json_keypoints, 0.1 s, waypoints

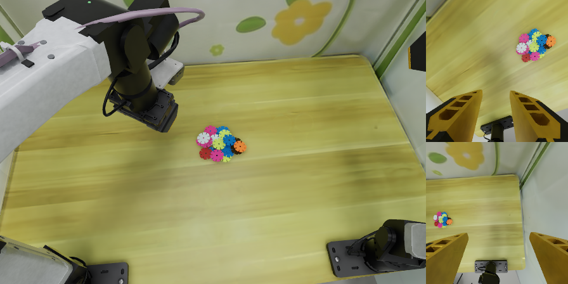R 279 -358 298, 45 -1 -89, -1 -100 0, 94. L 280 141 166, 14 -5 -99, -52 -86 -3, 42. Camera -5 69 621, 44 -8 -90, -9 -99 5
{"right": {"points": [225.0, -357.7, 404.7, 279.9, -301.4, 297.6, 279.1, -415.4, 298.0]}, "left": {"points": [262.7, 147.3, 284.3, 263.7, 114.4, 164.8, 295.9, 167.8, 166.7]}}

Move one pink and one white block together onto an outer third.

{"left": {"points": [284.4, 69.3, 239.7, 270.8, 43.1, 119.2, 310.9, 91.2, 120.5]}}
